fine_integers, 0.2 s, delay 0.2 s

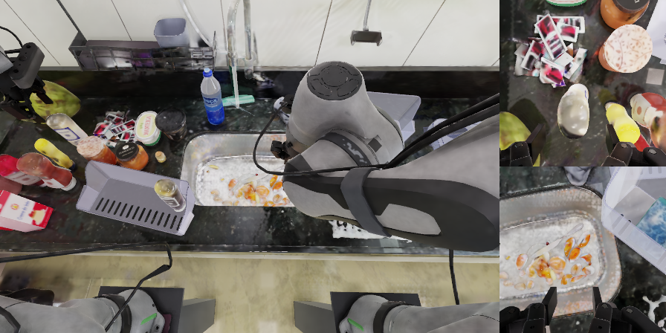R 391 -113 309, 21 -3 -98, -17 -99 -1, 44. L 525 612 351, 0 1 -100, -99 -12 0, 69. Camera 74 -3 863, 47 2 -88, 2 -100 -1
39059,-11303,30944,31006,-2693,3330,4370,52486,61180,35074,-23465,20806,78,6929

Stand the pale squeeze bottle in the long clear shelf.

39069,-11299,30967,31010,-2690,3327,4414,53067,61134,34434,-23333,21015,36,6874
